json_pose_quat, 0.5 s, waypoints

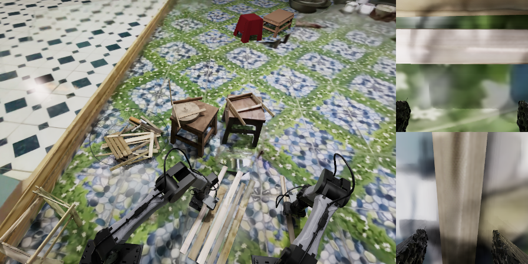R 308 -520 -280, 1 -1 -100, -5 -100 1, 56. L 318 2 -246, 0 1 -100, -92 40 0, 89. Camera -87 15 843, 65 2 -76, 8 -100 3
{"right": {"position": [0.308, -0.520, -0.280], "rotation": [0.006, 1.000, -0.025, 0.005], "gripper": 0.056}, "left": {"position": [0.318, 0.002, -0.246], "rotation": [0.001, -0.546, 0.838, 0.004], "gripper": 0.089}}

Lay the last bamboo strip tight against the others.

{"right": {"position": [0.306, -0.518, -0.280], "rotation": [0.001, 1.000, -0.027, 0.001], "gripper": 0.015}, "left": {"position": [0.319, 0.002, -0.245]}}
